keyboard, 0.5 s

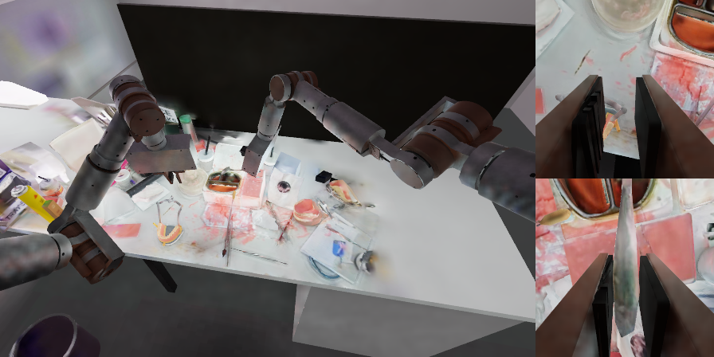R -38 545 543, -23 97 8, 36 1 93, 12. L -245 499 470, -2 98 21, 99 0 10, 15. Base. Head 0 47. Camera 666, 0 73 68, 100 0 0

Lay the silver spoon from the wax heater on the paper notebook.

R> d41 r28 s81 i2 e2 j2 x12 L> x1 B 0 0 0.2
